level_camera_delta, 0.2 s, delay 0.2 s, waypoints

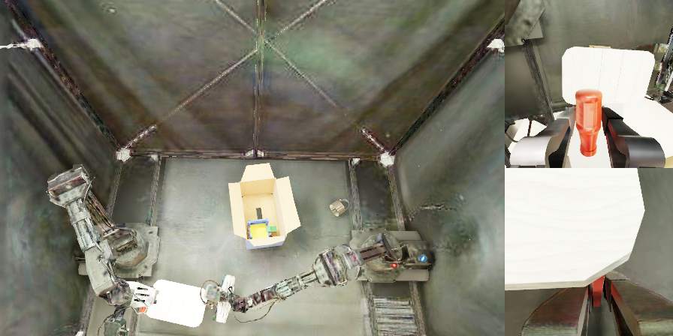R -152 1208 81, -79 59 15, 19 0 98, 4. L -301 1016 63, 18 98 -8, 98 -19 -12, 27. Camera 1239, 1 90 44, 100 -1 0

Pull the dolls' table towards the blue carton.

R550480500500496502496 L520495495480494484473
